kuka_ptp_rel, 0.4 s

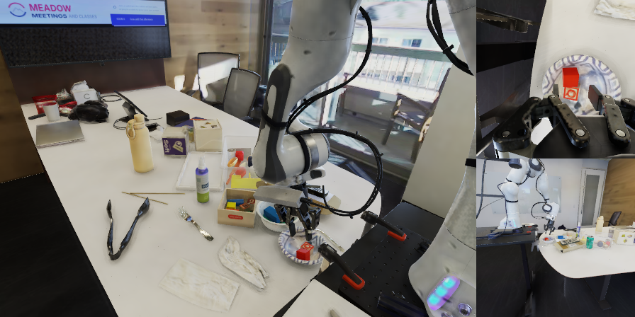R joints 29 34 -20 -144 30 155 63, 339 8 93, -31 -2 -95, 94 11 -31, 48. Camera 12 542 648, 67 -58 -46, -65 -76 2

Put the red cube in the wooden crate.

PTP_REL {A1 0.58, A2 0.10, A3 -0.42, A4 -0.02, A5 0.66, A6 -0.13, A7 -0.45}
GRIP(48.5)
